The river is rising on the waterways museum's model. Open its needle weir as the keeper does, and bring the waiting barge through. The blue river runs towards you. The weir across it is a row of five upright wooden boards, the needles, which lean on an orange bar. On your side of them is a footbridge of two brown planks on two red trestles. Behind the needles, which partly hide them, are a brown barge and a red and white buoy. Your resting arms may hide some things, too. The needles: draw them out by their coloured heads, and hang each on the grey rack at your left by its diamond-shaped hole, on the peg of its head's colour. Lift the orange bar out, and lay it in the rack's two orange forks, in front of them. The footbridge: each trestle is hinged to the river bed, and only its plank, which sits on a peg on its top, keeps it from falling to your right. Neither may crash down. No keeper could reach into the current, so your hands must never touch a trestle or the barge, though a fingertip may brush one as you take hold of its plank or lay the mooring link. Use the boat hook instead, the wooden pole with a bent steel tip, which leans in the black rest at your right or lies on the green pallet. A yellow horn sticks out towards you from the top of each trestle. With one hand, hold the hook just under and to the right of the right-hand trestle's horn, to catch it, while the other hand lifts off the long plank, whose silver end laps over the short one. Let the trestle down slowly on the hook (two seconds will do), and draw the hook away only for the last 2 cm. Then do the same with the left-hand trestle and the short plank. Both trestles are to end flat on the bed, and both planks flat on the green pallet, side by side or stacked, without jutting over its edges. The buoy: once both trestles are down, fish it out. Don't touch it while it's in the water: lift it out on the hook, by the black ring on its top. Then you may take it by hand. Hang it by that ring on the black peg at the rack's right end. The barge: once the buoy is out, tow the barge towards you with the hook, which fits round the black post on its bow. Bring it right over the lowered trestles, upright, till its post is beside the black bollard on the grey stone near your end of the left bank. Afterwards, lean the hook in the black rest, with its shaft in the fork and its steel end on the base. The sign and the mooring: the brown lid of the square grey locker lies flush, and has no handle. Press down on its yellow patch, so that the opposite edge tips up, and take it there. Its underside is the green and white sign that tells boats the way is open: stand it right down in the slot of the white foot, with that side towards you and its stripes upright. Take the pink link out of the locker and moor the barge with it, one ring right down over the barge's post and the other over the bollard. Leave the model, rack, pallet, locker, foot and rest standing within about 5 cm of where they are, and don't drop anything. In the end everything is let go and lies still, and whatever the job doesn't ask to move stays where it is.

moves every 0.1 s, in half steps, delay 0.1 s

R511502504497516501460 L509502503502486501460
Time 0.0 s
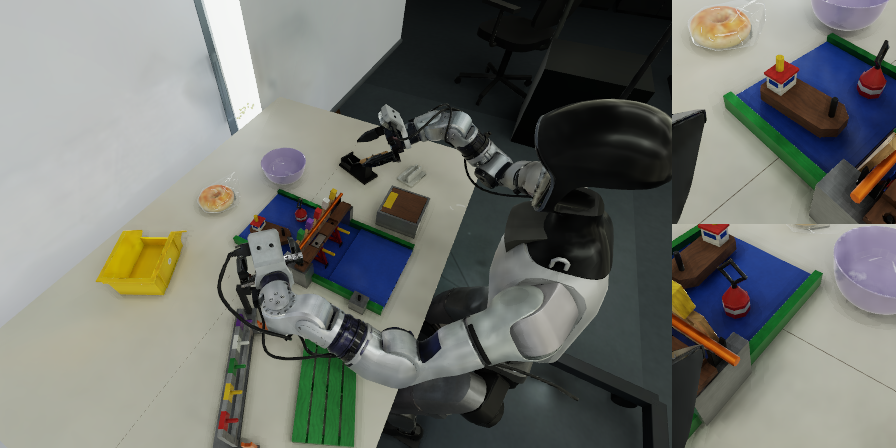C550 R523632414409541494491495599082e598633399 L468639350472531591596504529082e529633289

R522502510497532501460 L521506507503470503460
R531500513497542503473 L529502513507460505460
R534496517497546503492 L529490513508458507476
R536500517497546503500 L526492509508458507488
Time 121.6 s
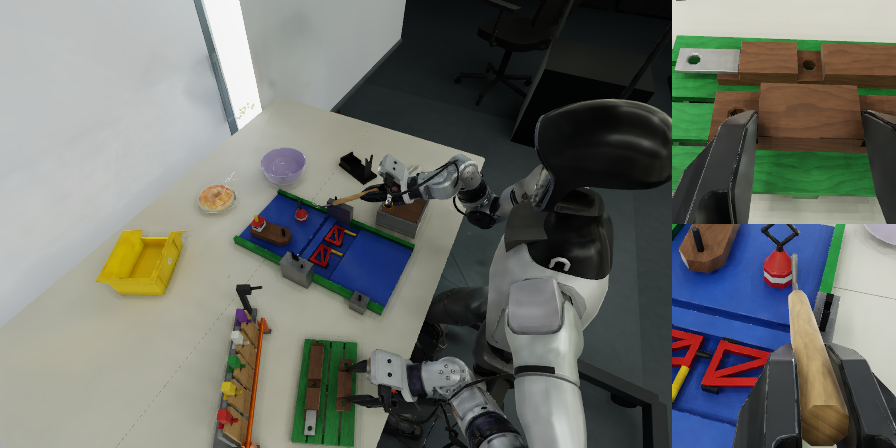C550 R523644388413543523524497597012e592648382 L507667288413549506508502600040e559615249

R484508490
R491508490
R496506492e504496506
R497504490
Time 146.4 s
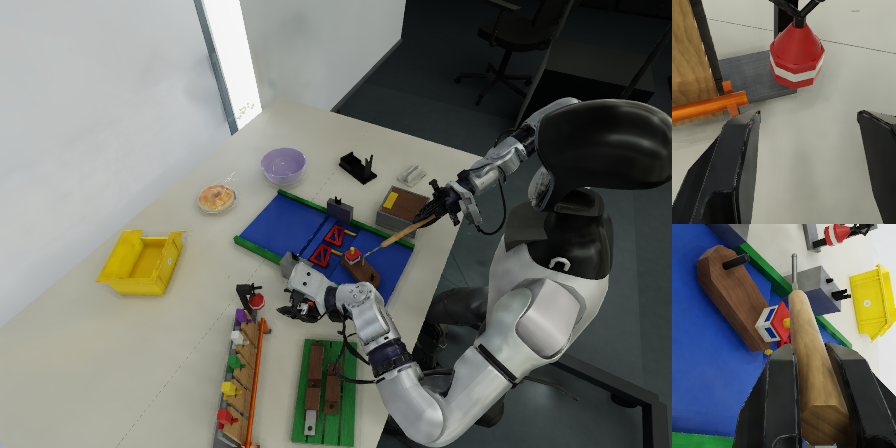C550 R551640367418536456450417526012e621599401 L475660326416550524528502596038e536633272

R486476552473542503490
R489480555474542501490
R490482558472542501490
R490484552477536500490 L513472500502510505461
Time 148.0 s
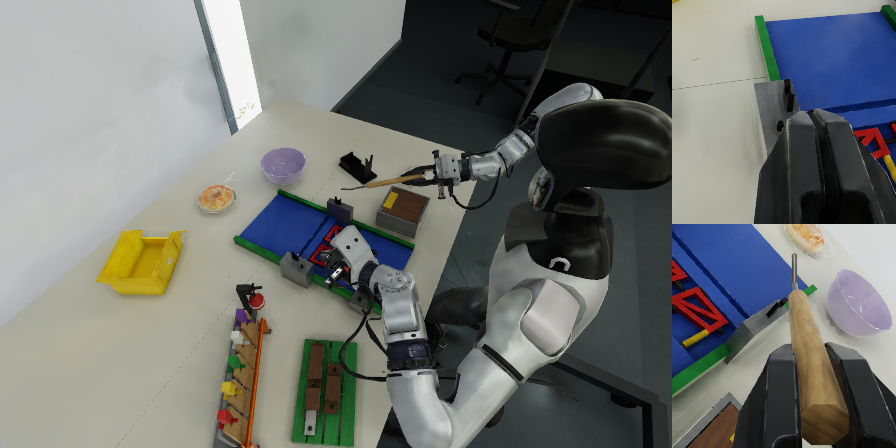C550 R546633390404528508490445583012e621591398 L496643346432538563568501573000e535627269

R492492535491520501490 L538510548496520499500
R490492539489522500490 L542508555498522499500
R486492544487526502490 L552510569498528499500e484524550
R490494535493520502490 L535512544496520499500
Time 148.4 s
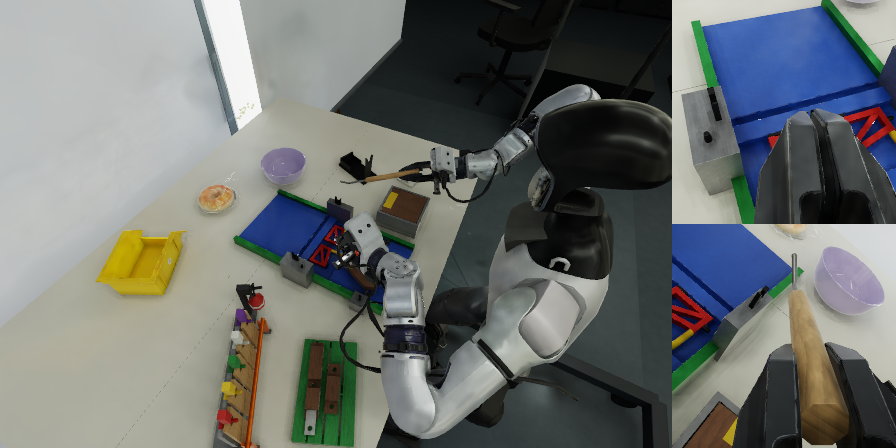C550 R545633394406529516500452588012e621592399 L503644356441539571578502563000e532630275

R492494535493520502490 L536512547496520499500
R490492539491522501490 L541510553497522501500
R488492547489526502490 L552512569498528499500
R492494535493520502490 L534512546497520501500
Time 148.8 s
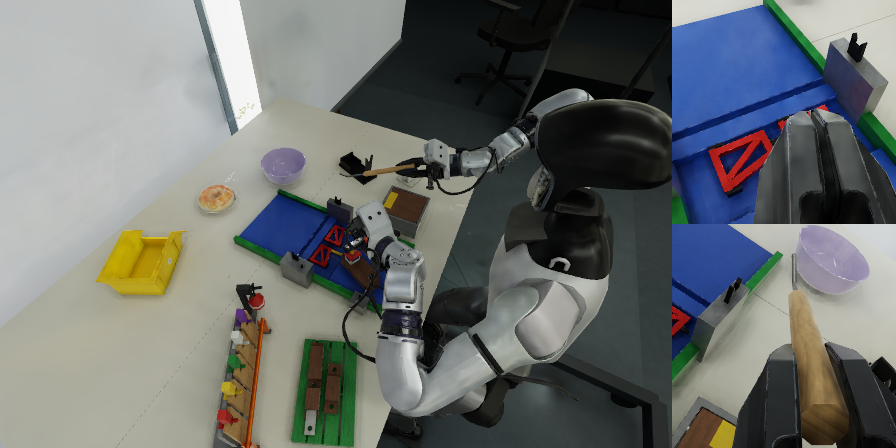C550 R543633398408531525511460591012e621595400 L510645366452539578585502552000e530632282

R490494541491524501490 L536516547494524500500
R485494548487528502490 L543518553492530499500
R486494546487526502490 L543516553492528499500
R488496553485530499490 L540522548488530498500
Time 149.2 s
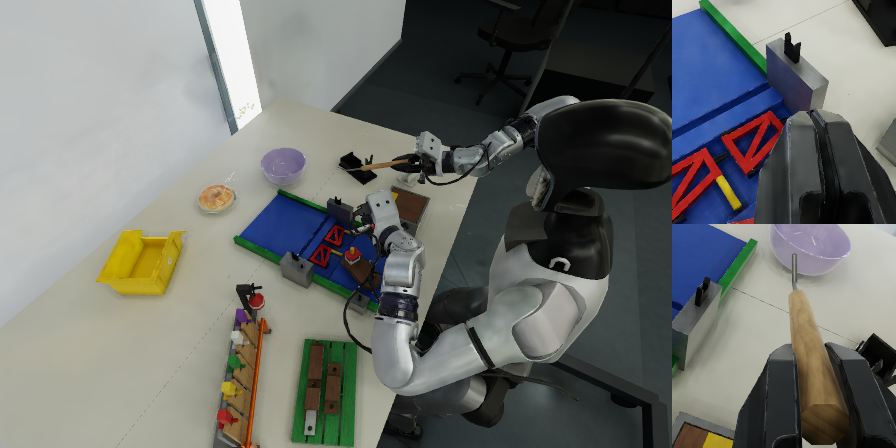C550 R541634404413535535524469592012e619601402 L518647376466542584593503536000e528632290

R486494559483536500490 L543524551484536498500
R484496564478540501490 L548528557481542500500
R486498569479542499490 L550534556479544499500
R488498570479542499490 L549538554477544498500
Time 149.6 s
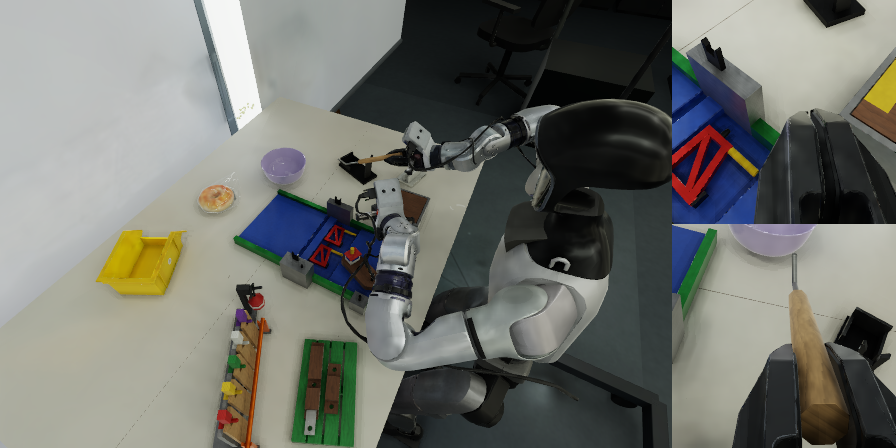C550 R537634412421541547542481588012e614607404 L527651386486549586599505513000e526629299

R487500567477542498490e457538508 L548538555477542498500
R493508568477542498490e458538504 L545536552479540499500
R494508564480538501490 L538534548481536500500
R497496556489532502490 L524526534485528501500
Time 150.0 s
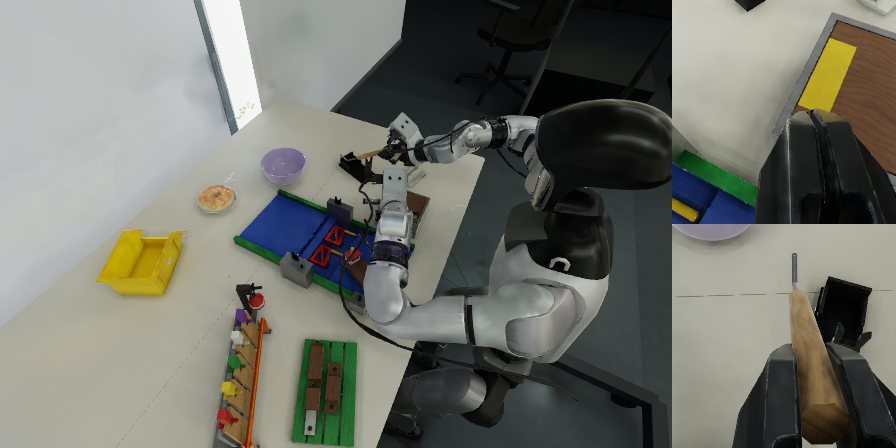C550 R535637421434550556561492579012e608613405 L536656395508559580599504488000e526625310

R501500545490524503490 L518520526489520500500
R502506535492518504490 L516512521493516502500
R504510531495516502490e492524497 L516506521496514501500
R501506526497512503490e491526497 L512504519497512501500
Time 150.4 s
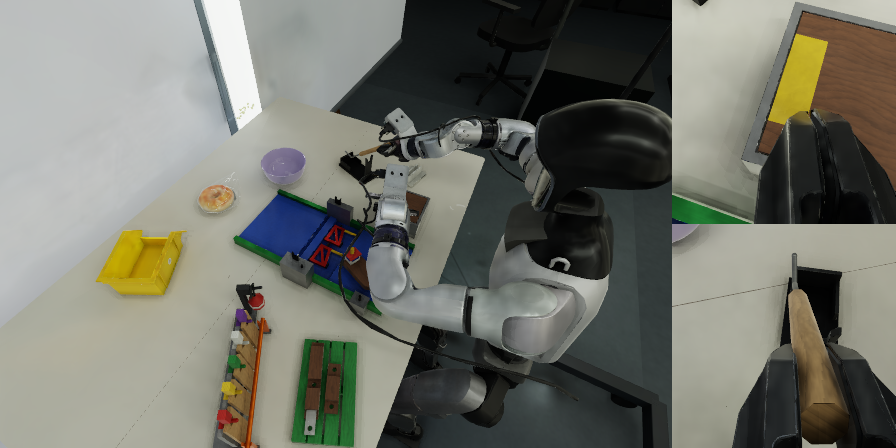C550 R535640426441554560569496572012e606616405 L539660398516564576597502478000e527622315

R501496526499510504490 L511502517497510501500
R503486529502512505490 L512500515497510501500
R501492526501510504490 L510498514497510501500
R500494523499510504490 L510500514497508501500
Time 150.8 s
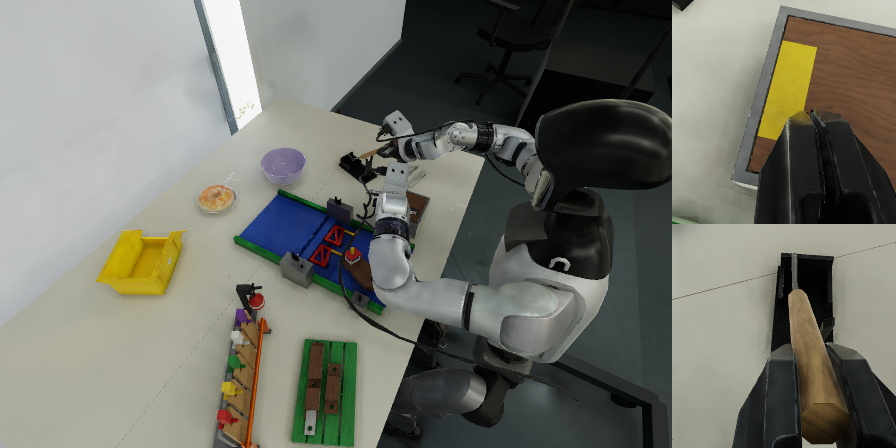C550 R535643428444556561573497569012e604619405 L541661400520565573596501472000e529621319

R501496522499510504490e493520495 L510500514497508501500
R498492516501506504490e493520495 L509498510
R497484514502504505490 L506496508
R500480513505502504490 L504494506
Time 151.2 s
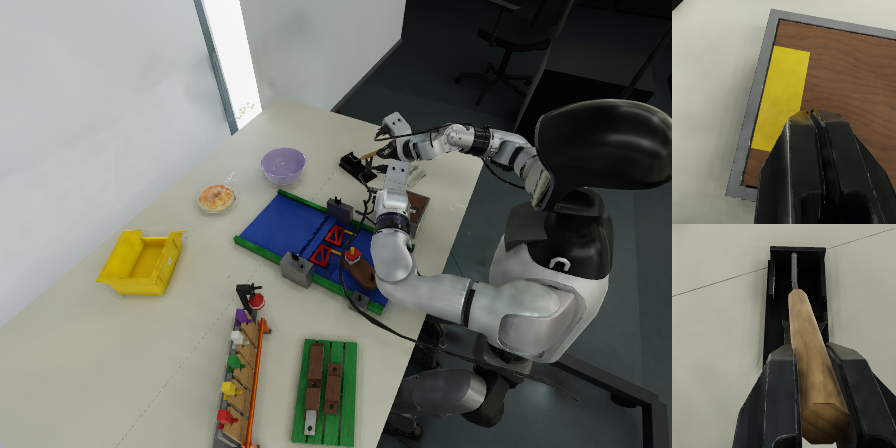C550 R535645430447557562575498566012e604622404 L542662401523567571595501469000e530620321

R499482510502502505490 L504494506
R497482509502502505490 L505494504
R497480508502502505490 L504494506
R497484508 L505494504
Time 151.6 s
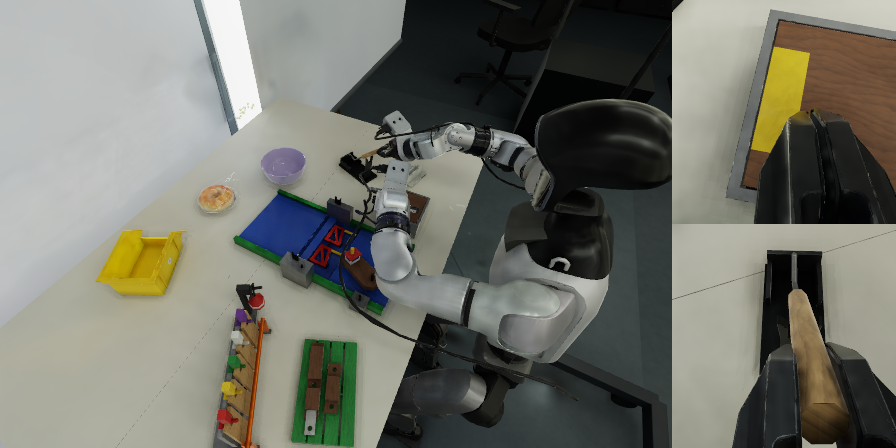C550 R535644431447557563576499565012e604622404 L542661401523567571595501469000e530620321

R499488504 L501496503
R499492504
R499496502
hold
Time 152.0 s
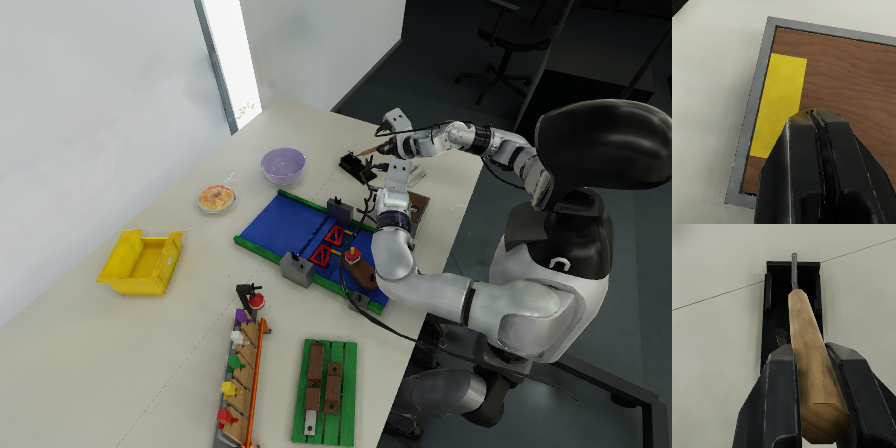C550 R535643431446556563576500565012e603622404 L542661402523566571595502468000e530619321

hold
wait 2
R498516499
R498532499501502498490
R498540499
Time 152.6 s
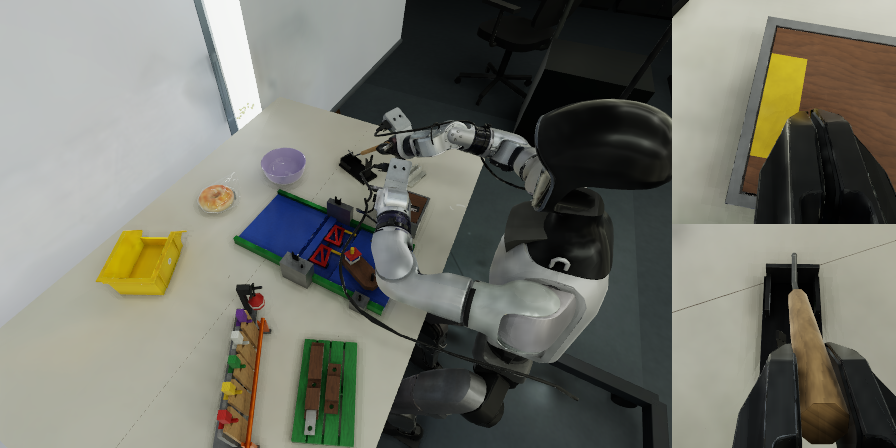C550 R535644431446555564576500565012e603623404 L542661402523566571595502468000e530619321

R499542497
R501536498
R501532498e500526489
R501520498498500499519e499520491
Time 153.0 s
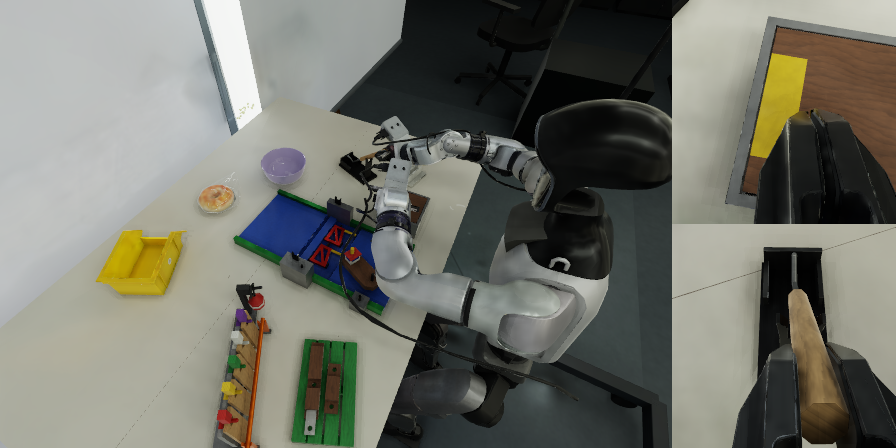C550 R534649431447555564577499564012e603625403 L542661402523566571595502468000e530619321

R501510498498500499519
R503504499500500500515
R501506498
R501506496
